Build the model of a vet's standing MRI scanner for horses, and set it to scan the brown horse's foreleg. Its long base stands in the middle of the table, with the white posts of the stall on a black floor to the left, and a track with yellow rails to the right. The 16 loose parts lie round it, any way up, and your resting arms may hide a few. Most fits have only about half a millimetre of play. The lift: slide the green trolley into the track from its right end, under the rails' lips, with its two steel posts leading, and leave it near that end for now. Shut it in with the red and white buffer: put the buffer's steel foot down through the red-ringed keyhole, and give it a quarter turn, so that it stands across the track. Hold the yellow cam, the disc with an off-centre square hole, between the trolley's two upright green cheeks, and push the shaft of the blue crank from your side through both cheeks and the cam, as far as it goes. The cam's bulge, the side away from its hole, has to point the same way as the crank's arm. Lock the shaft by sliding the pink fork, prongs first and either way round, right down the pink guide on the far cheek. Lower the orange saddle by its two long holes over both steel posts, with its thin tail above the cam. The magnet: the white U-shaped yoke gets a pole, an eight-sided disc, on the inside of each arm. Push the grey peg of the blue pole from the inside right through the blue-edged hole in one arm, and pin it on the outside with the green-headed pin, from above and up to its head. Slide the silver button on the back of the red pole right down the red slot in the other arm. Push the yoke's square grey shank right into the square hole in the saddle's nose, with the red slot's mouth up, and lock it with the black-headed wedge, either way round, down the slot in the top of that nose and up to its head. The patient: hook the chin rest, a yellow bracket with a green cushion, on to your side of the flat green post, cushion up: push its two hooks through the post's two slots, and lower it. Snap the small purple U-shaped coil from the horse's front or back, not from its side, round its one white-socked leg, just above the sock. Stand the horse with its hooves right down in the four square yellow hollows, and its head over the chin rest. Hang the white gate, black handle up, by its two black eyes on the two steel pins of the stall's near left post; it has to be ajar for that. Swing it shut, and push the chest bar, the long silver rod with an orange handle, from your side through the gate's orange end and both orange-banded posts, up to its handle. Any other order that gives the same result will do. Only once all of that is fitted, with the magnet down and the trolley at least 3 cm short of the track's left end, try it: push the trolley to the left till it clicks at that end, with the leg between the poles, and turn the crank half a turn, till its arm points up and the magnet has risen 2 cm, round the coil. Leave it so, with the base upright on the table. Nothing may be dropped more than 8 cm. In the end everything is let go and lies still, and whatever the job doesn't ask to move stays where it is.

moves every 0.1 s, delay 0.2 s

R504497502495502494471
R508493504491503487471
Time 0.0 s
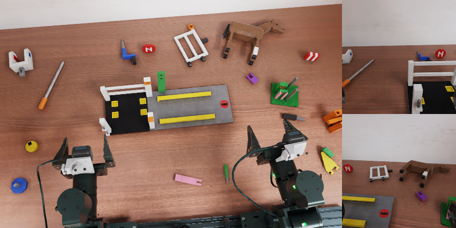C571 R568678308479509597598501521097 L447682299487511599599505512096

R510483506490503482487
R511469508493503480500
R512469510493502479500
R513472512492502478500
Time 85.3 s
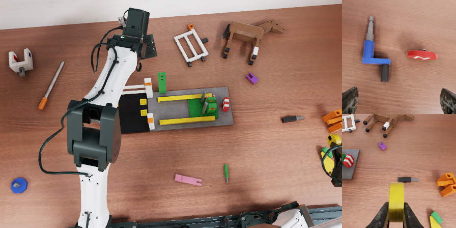C571 R602665291491558581599499511011 L475705379493585551597495522072

L488526501494501503500
L489526501494501503500
L489526500494501502500
L489526500494501502500
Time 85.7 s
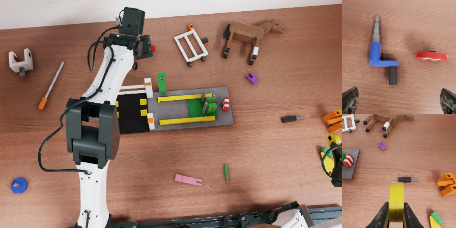C571 R602665291491558581599499511011 L472706379492586550598497521072

L490524500495500502500
L493522500495500502500
L495521500496500501500
L496521500496500501500
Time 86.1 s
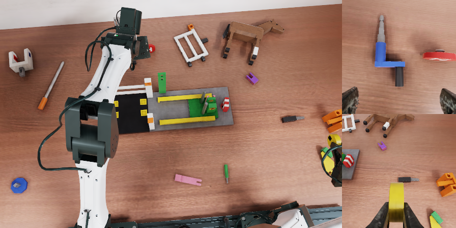C571 R602665291491558581599499511011 L470708379491587548598499520072

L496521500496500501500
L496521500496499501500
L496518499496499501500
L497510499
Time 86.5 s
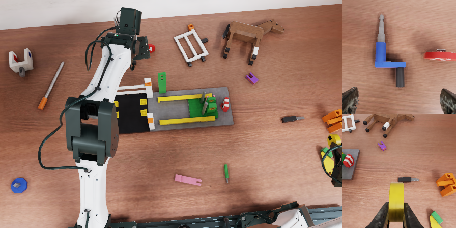C571 R602665291491558581599499511011 L470710379491588547598500519072

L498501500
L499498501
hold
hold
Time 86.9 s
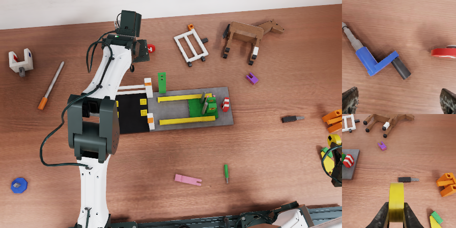C571 R602665291491558581599499511011 L469713379490589544598501520072

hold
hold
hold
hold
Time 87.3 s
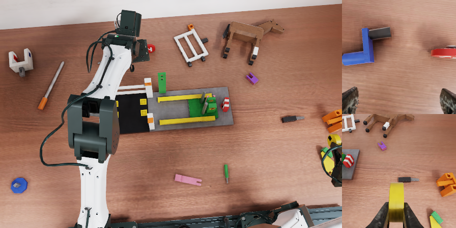C571 R602665291491558581599499511011 L469713379490589544598501520072

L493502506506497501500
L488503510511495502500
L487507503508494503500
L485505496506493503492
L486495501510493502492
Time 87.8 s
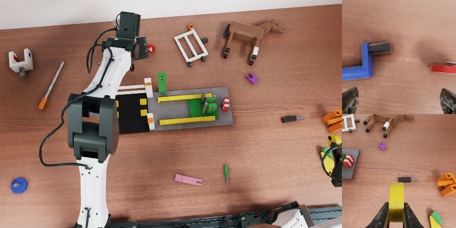C571 R602665291491558581599499511011 L467715383489585551598500521072

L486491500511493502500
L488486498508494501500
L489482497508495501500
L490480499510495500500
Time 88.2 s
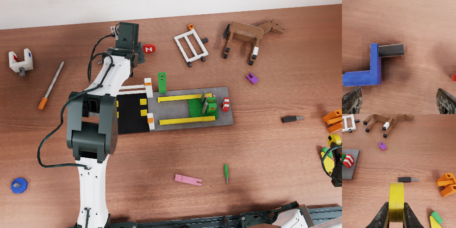C571 R602665291491558581599499511011 L464720384484581557597501526065

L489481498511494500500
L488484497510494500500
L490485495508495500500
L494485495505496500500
